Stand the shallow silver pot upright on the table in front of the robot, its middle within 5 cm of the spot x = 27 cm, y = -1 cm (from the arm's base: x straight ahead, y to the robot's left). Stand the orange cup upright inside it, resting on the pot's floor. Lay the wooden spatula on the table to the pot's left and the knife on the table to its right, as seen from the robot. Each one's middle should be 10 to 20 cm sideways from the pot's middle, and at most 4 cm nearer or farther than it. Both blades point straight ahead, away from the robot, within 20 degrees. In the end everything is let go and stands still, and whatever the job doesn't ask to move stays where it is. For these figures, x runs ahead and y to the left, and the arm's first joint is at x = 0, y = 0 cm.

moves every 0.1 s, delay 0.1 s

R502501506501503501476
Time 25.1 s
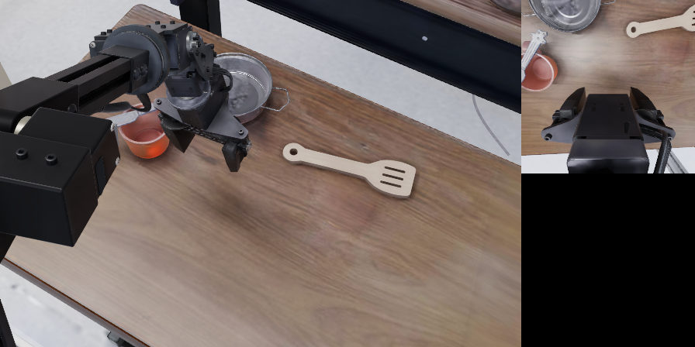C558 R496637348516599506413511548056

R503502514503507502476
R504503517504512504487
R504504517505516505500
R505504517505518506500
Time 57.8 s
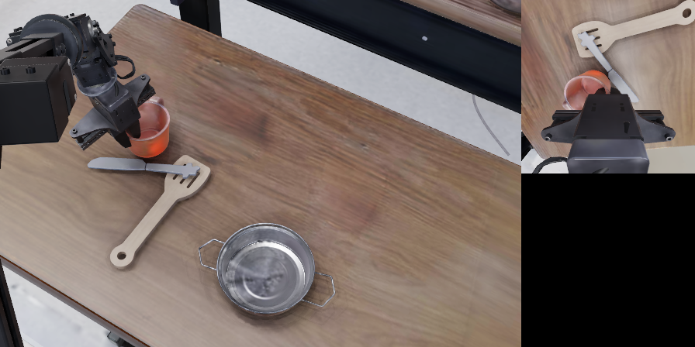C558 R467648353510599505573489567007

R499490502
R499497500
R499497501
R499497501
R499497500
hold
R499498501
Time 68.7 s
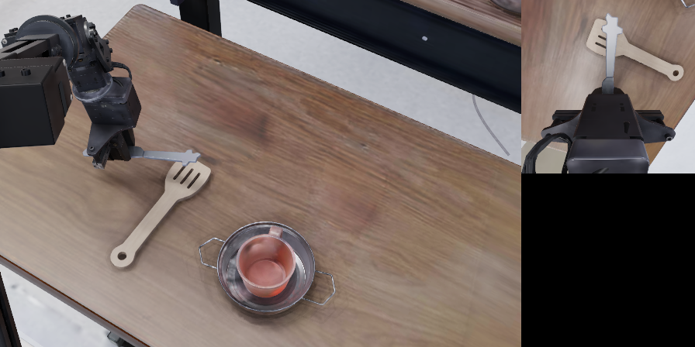C558 R469647349511599494516504599015

R500491503
R500496502
R501497501
R501497501
R500497501
R500498501
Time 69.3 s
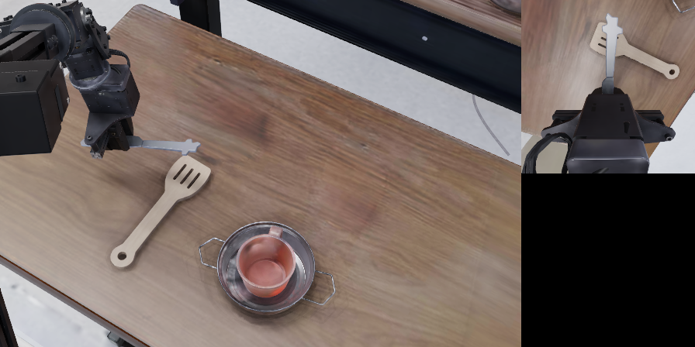C558 R469644349511599495516503599015

R500498501
hold
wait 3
R508500494500504500490
R516499489501508500490
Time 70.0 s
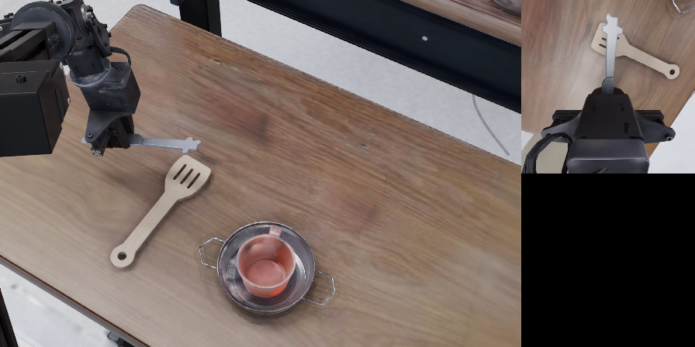C558 R470643350511599495516503599015

R524499485502515500490
R529499483502520501490
R531499482502520501490
R531499482502521500490
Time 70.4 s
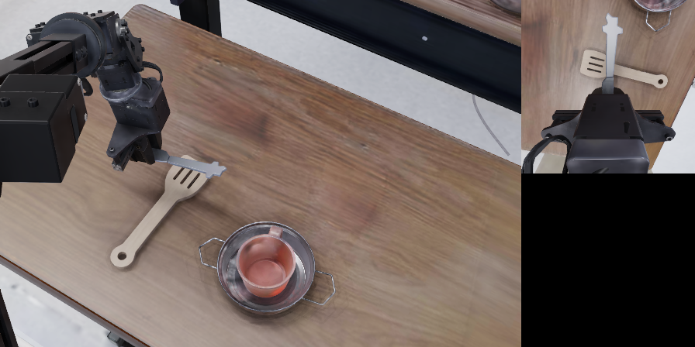C558 R478642343509599494535502594015

R530499481502521500490
R530499482503521501490
R531499481502521501490
R531499481502521500490
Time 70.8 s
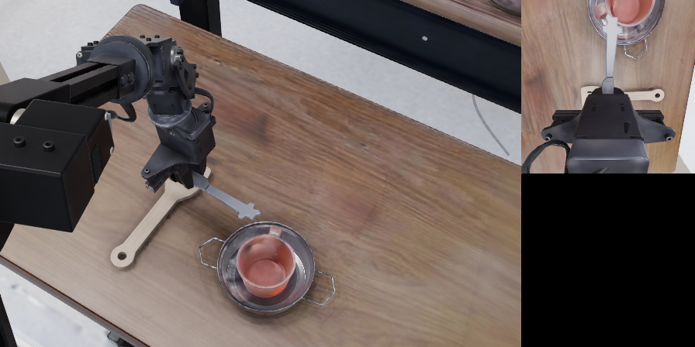C558 R488642335507600495560500580015

R530499482502522500490
R530499481502521501490
R531499481502521501490
R531500480502522501490
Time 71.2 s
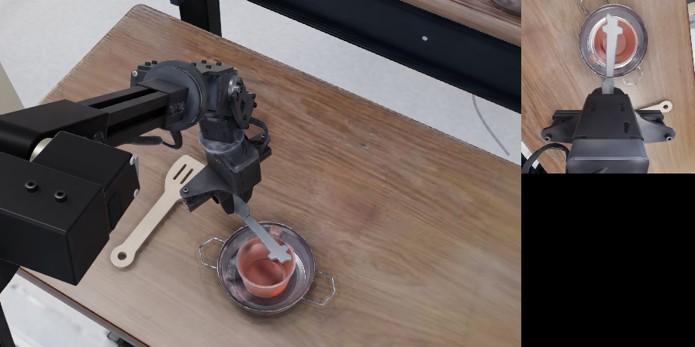C558 R498641327505600495580499560015

R531500481502522500490
R531499481501522500490
R530500481501521501490
R530500480501521501490
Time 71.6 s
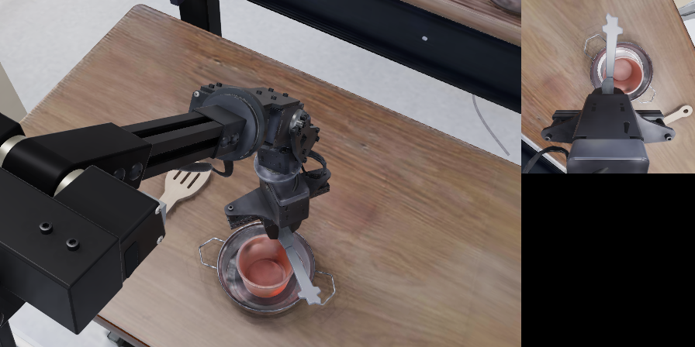C558 R508641320503600496594498535015

R531500480501522501490
R530500480501522501490
R530502480501522501490
R531504479501522501490
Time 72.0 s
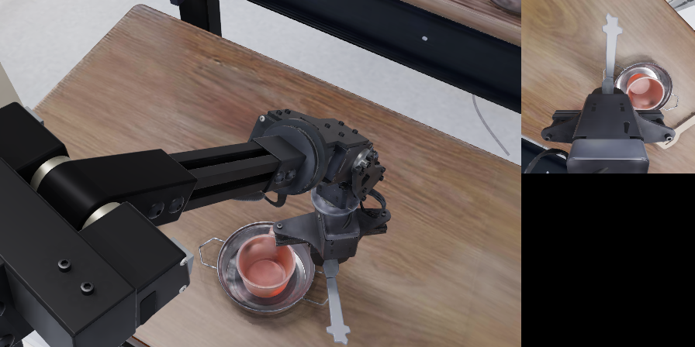C558 R520640313502600499600498503015

R530508480500522501490
R528513480500521502490
R524519482500521502490
R521523483500521501490
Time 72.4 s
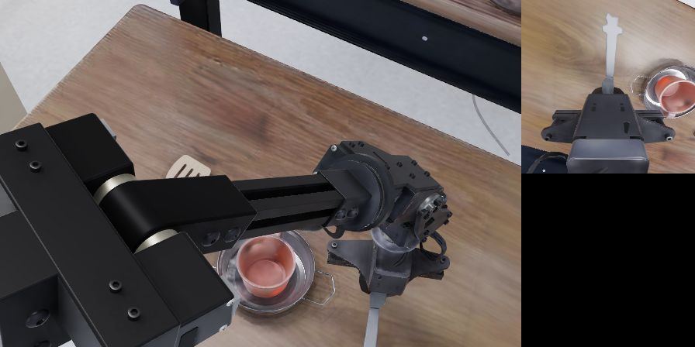C558 R529642307501600499597499477015

R512517490500512501490
R507517494500511502490
R506519497500513501490
R504521496500511501490
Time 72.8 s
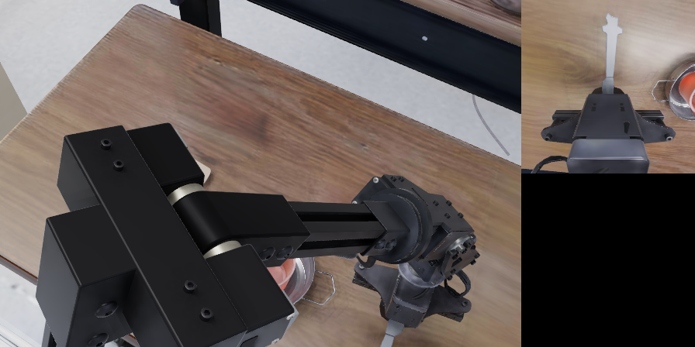C558 R533648304499600500591501458015

R503515497500507501490
R501512498500505501490
R501511500500505500490
R500511500500504500490
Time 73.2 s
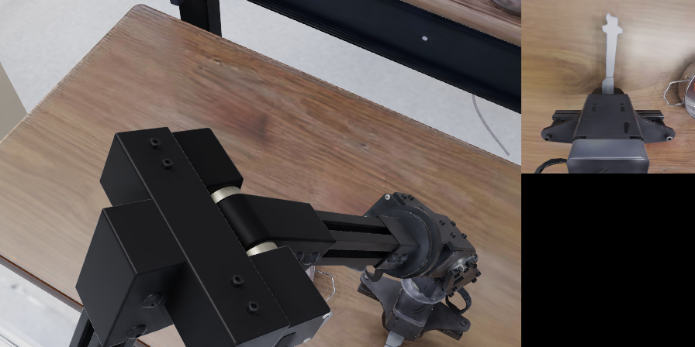C558 R534654304498600500587501450015

R500511499500503500490
R500508500
R499508500
R500509500
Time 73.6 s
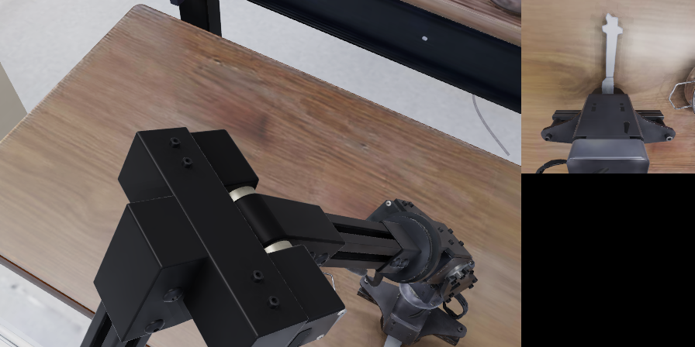C558 R534656304498600500585501448015

R500509499
R499507499499501501517
R499504500499501501517
R499502500500501500512
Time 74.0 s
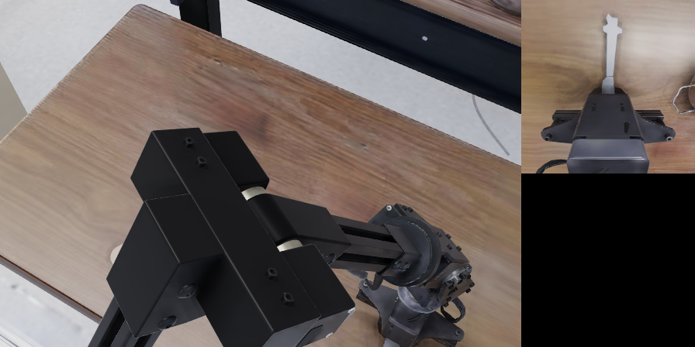C558 R534658304498600500585501448023

hold
R499503499
hold
R499502500
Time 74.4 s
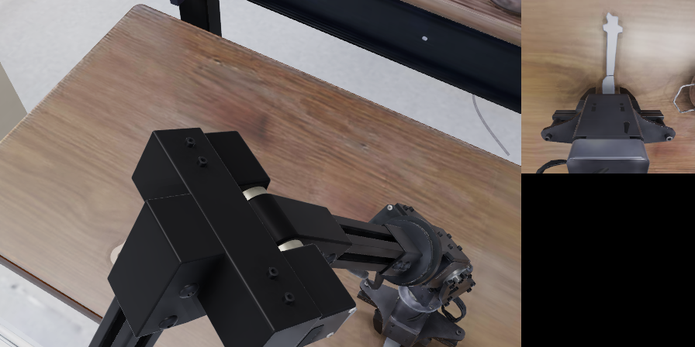C558 R534658304498600500585501447029

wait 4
R500490500
R501480500
R501470500
R501463500
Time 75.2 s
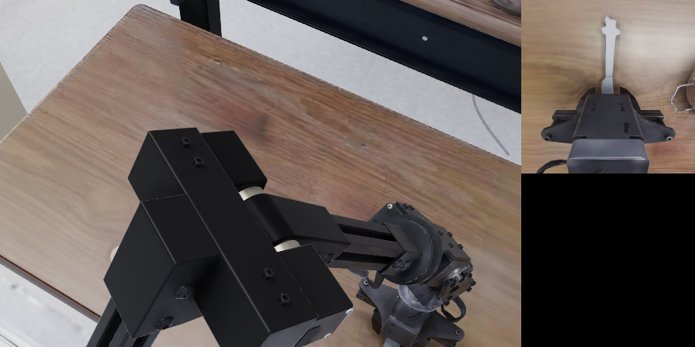C558 R533656304497600499585502447029

R502464502501500499527
R502467502501500499527
R501473501501500499515
R501478501
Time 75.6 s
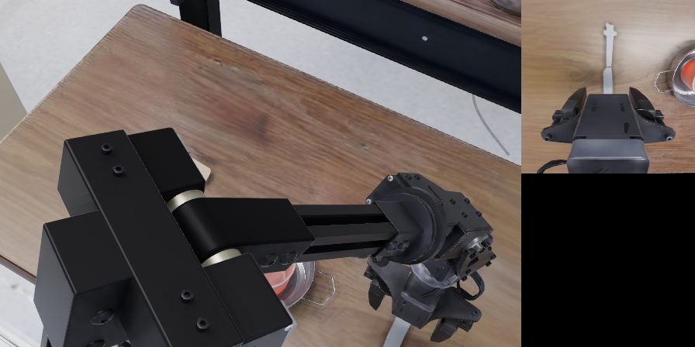C558 R534644304497600499584502446054

R501487500
R501494500
R500497500
R500498500
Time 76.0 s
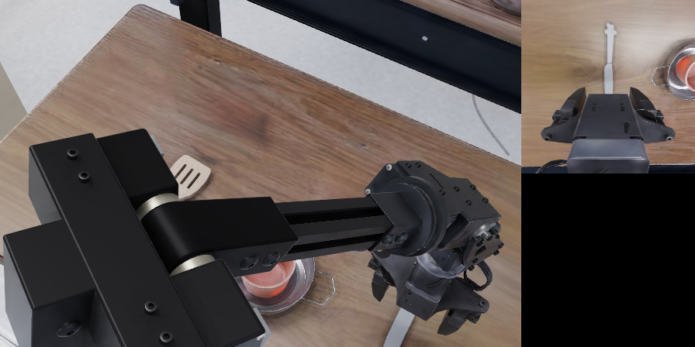C558 R534640304498600499584501446055

R500498500
hold
hold
hold
hold
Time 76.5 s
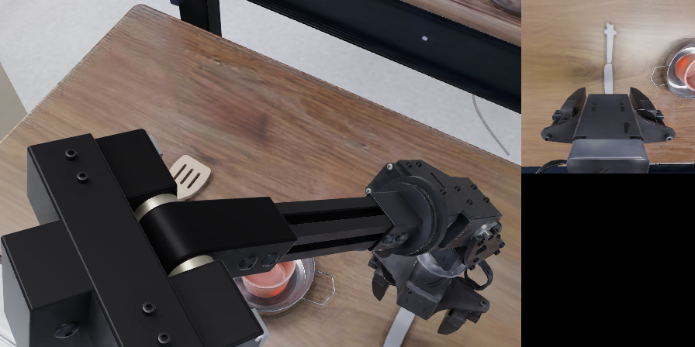C558 R534640304498600499584502446055

hold
hold
hold
hold
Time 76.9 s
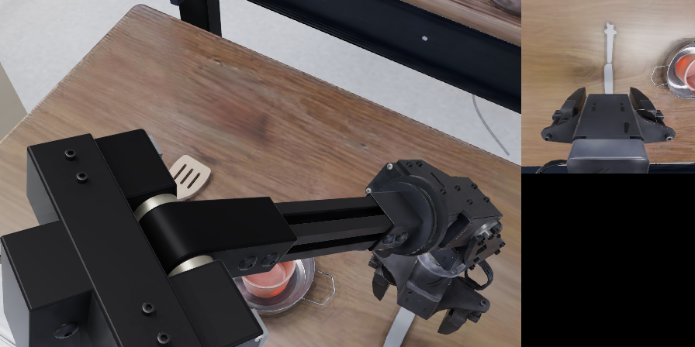C558 R534639304498600499584502446055

hold
hold
hold
hold
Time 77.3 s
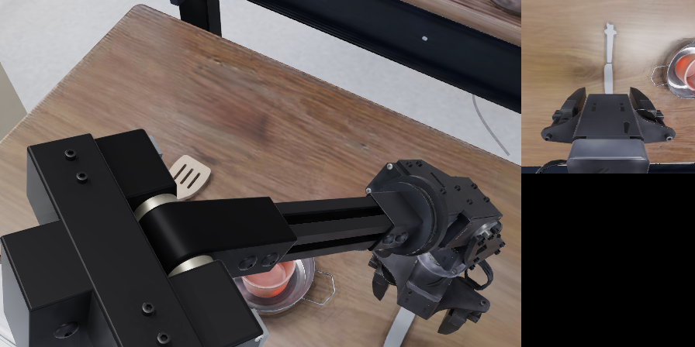C558 R534639304498600499584502446055

hold
hold
hold
hold
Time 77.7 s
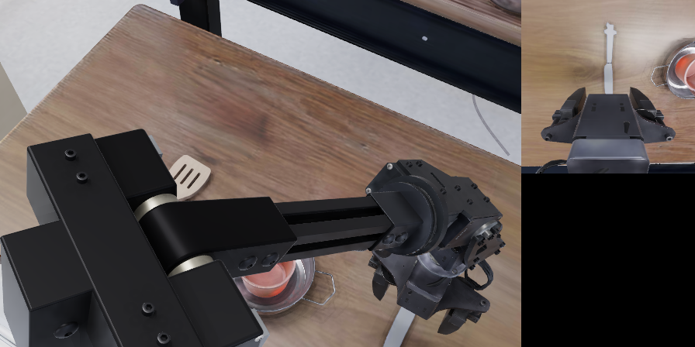C558 R534639304498600499584502446055

done
